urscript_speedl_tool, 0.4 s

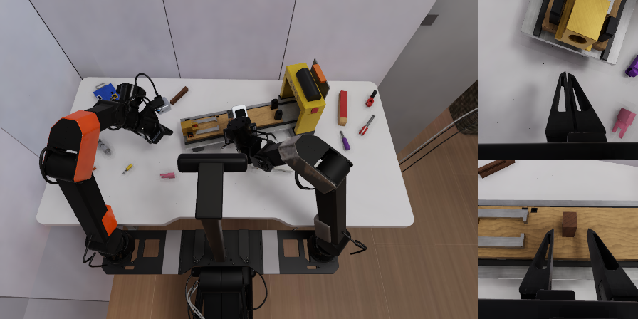R 4 802 553, -22 45 87, 97 0 24, 35. L -214 821 521, 55 80 24, 53 -12 -84, 1. Camera 896, 2 89 46, 100 -2 0

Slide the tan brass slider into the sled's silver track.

speedl(in_tool([0.000, -0.002, -0.001, 0.00, 0.00, 0.00]), a=5) # right
rq_move(165) # right
speedl(in_tool([-0.011, -0.014, -0.015, -0.24, 0.18, 0.43]), a=5) # left
rq_move(251) # left
